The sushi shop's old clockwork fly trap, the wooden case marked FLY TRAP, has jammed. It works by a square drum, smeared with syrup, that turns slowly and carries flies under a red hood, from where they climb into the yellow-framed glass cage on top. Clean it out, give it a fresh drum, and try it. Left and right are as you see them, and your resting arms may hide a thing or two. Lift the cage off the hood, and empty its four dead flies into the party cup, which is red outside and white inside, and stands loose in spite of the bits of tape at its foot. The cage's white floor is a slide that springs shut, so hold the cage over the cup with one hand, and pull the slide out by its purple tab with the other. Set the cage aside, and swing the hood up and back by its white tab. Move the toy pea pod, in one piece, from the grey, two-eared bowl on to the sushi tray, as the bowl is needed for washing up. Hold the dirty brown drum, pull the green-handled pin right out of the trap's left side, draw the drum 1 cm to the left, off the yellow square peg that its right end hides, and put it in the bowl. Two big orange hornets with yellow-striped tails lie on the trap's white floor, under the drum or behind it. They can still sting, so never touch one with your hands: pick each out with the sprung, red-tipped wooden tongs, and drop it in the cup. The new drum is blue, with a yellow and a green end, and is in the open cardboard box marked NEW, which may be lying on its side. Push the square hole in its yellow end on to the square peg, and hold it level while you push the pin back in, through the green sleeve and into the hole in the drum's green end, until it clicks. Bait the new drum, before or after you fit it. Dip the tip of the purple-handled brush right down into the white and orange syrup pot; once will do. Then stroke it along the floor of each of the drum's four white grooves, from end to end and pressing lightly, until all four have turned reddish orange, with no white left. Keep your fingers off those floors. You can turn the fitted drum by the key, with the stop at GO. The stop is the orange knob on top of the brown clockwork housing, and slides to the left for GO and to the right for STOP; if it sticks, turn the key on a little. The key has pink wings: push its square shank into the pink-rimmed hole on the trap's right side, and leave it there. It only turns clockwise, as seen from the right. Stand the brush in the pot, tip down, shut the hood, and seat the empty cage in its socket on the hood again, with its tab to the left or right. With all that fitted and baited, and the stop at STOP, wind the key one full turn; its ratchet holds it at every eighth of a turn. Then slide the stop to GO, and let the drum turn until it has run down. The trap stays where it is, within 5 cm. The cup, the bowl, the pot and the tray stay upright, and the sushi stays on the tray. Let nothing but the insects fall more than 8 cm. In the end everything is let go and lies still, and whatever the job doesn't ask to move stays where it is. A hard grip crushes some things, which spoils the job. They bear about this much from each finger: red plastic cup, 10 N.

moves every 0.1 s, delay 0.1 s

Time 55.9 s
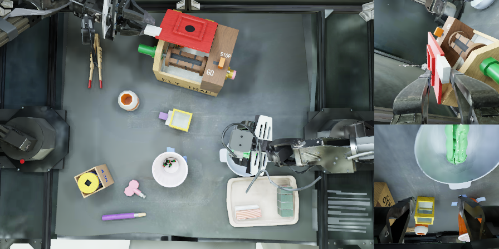C586 R533707248449585508484500401064 L478675321593513466471584453021

R531508480498495494500 L503490507486501503500
R527508482499495494500 L503493507487501503500
R527511482499494494500 L503493509485501504500
R528514482499495494500 L503492511483501505500
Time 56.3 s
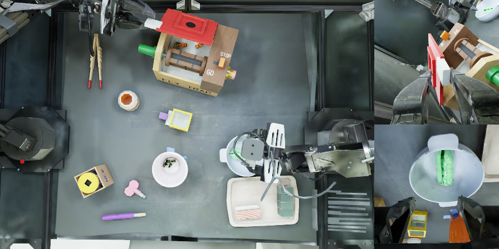C586 R542710244454589505487499401064 L478672323593512464468574441021

R519510486499496497500 L504491513481501505500
R508505492 L505491514480501505500
R501501497 L505492516480500505500
R499500497 L505492516480500505500
